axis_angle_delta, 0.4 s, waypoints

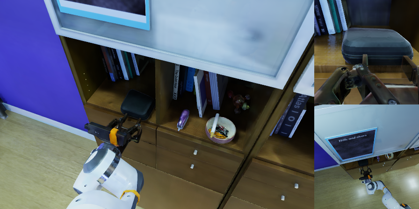R 760 273 18, 100 -5 -6, -5 -100 0, 56. Camera 238 -19 756, 63 23 -74, 33 -94 0

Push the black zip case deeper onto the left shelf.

position: 2.1 0.3 0.1; rotation: -0.28 0.49 0.83 1.0; gripper: 5.6
